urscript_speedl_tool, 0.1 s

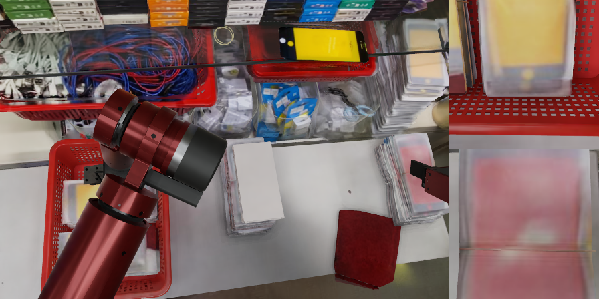R 504 653 196, -6 85 51, 99 0 12, 78. L -90 622 140, -10 99 -1, -9 0 100, 78. Camera 781, 12 94 31, 99 -12 0

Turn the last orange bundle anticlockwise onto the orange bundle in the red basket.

halt
